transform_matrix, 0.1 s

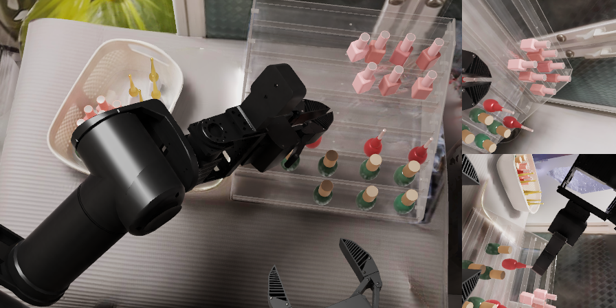R 335 -68 147, 88 42 -23, 43 -90 0, 94. L 515 -85 174, 47 -68 -56, -82 -58 1, 5. Camera 150 18 1026, 33 2 -94, 7 -100 0
right matrix: 0.207 0.429 0.879 0.335 0.095 -0.903 0.418 -0.068 0.974 -0.003 -0.228 0.147; gripper: 0.094
left matrix: 0.333 -0.817 0.471 0.515 -0.454 -0.577 -0.679 -0.085 0.826 0.012 -0.563 0.174; gripper: 0.005

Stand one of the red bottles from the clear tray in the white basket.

right matrix: 0.206 0.428 0.880 0.334 0.095 -0.904 0.418 -0.068 0.974 -0.003 -0.227 0.147
left matrix: 0.313 -0.820 0.479 0.521 -0.443 -0.572 -0.690 -0.066 0.840 0.004 -0.542 0.225; gripper: 0.000
